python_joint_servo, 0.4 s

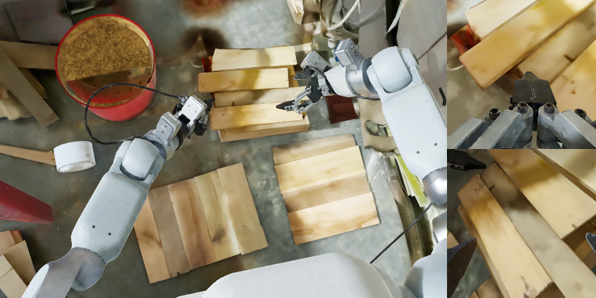R joints -44 60 10 60 5 -28 -61, 495 -187 110, 21 64 -74, 70 -62 -35, 101. L joints 45 -69 18 -61 -18 4 18, 521 -14 74, 51 -64 -57, -78 -62 -1, 0. Camera 111 43 1440, 20 -4 -98, -20 -98 0
right.servo_j([-0.761, 1.054, 0.169, 1.047, 0.092, -0.493, -1.059])
right.gripper.move(0.101)
left.servo_j([0.779, -1.204, 0.320, -1.058, -0.317, 0.065, 0.321])
left.gripper.move(0.000)

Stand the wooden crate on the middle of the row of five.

right.servo_j([-0.706, 1.025, 0.135, 0.958, 0.072, -0.402, -1.146])
left.servo_j([0.797, -1.147, 0.309, -1.065, -0.336, -0.002, 0.374])
